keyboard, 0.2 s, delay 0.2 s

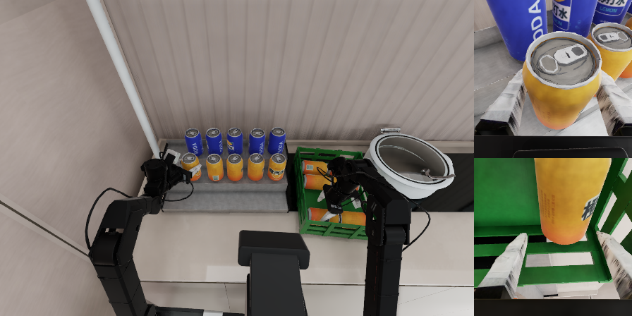R 323 747 401, -24 97 -3, -9 -5 -99, 79. L -184 635 540, 48 25 84, 87 0 -49, 66. Camera 843, 0 75 67, 100 1 0

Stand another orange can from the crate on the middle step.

R> a1 f23 s4 k4 l1 L> f14 w8 x41
